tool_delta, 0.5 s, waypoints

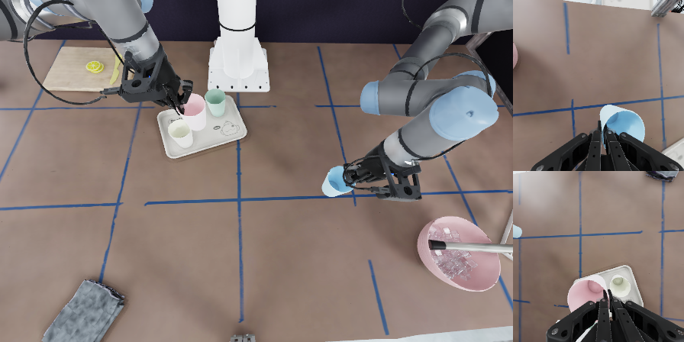R -186 474 391, 14 99 0, -99 14 -5, 6. L 292 551 219, -14 99 0, -99 -14 2, 6. Camera 704, 4 91 41, 100 -5 0

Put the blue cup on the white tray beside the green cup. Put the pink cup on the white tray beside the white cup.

R378614534500499500494 L382662520500499503494
